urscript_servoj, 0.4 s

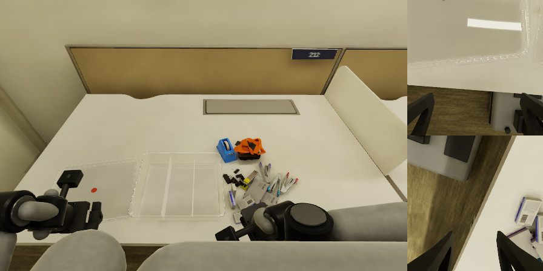R joints -37 53 -97 -141 -48 68 -62, 242 -73 105, 0 0 -100, 94 34 0, 44. L joints 46 43 57 -146 65 86 3, 287 383 118, 35 4 -94, 7 -100 -1, 89. Torso joints 681. Base. Camera 65 60 653, 71 0 -70, 0 -100 0
servoj([-0.6431, 0.9199, -1.6945, -2.4578, -0.8377, 1.1946, -1.0890]) # right
rq_move(130) # right
servoj([0.8104, 0.7495, 0.9987, -2.5513, 1.1286, 1.4953, 0.0599]) # left
rq_move(2) # left
set_torso([0.681])
set_base([0.000, 0.000, 0.0000])

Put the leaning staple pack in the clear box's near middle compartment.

rq_move(127) # right
set_base([0.020, -0.002, 0.0000])
